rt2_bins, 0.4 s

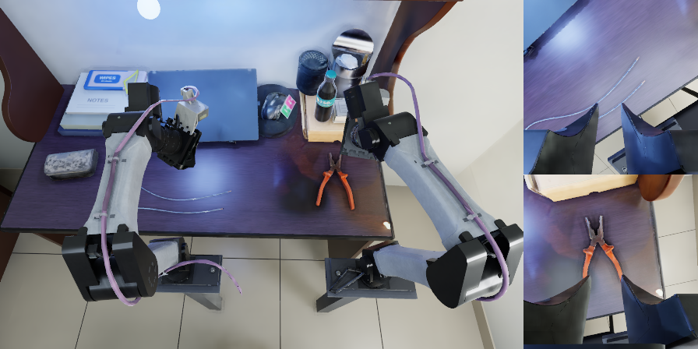R 274 -195 187, 58 -15 -80, -20 -98 4, 36. L 242 226 174, 41 -36 -84, -58 -81 7, 27. Camera -162 29 858, 47 1 -88, 3 -100 0

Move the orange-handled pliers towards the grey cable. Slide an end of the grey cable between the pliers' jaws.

0 129 144 99 126 116 113 152 125 116 98 124 119 91 177
